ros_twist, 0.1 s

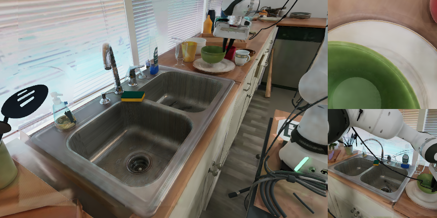R 466 -484 94, 12 6 -99, -86 -50 -13, 8. Camera 199 654 445, 45 -68 -58, -85 -53 -3

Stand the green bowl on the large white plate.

twist: {linear: {x: -0.003, y: 0.002, z: -0.077}, angular: {x: 0.00, y: 0.00, z: 0.00}}
gripper: {position: 0.000}
